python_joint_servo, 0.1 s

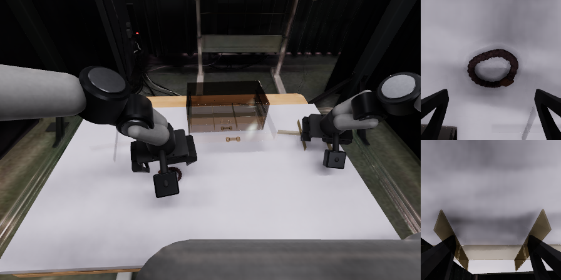R joints 40 123 56 -127 -28 -31 -44, 493 -254 37, 40 -4 -92, 12 99 0, 72. L joints -83 69 -92 -125 -37 -20 -57, 368 161 72, 18 4 -98, -23 97 0, 89. Torso joints 320. Base. Camera 63 60 475, 69 0 -72, 0 -100 1
right.servo_j([0.701, 2.153, 0.977, -2.222, -0.492, -0.537, -0.773])
right.gripper.move(0.072)
left.servo_j([-1.454, 1.212, -1.613, -2.179, -0.650, -0.349, -0.997])
left.gripper.move(0.089)
torso.move(0.320)
base.move(0.000, 0.000, 0.000)

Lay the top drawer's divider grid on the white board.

right.servo_j([0.701, 2.153, 0.977, -2.223, -0.493, -0.537, -0.769])
right.gripper.move(0.065)
left.servo_j([-1.453, 1.210, -1.614, -2.179, -0.651, -0.347, -0.998])
left.gripper.move(0.090)
